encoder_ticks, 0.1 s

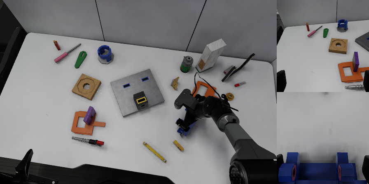R joints 12 113 -65 17 37 -64, 374 -195 52, 15 23 -96, 87 -49 2, 100. L joints -4 -1 -29 4 59 1, 115 311 276, 89 2 -46, -2 -100 -7, 100. Camera 101 -46 870, 38 6 -92, 16 -99 0
2185,3329,1305,2247,2475,1322,100,2000,2036,1723,2094,2723,2055,100

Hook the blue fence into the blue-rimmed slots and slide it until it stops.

2188,3330,1315,2246,2473,1324,100,2000,2036,1723,2094,2723,2055,100
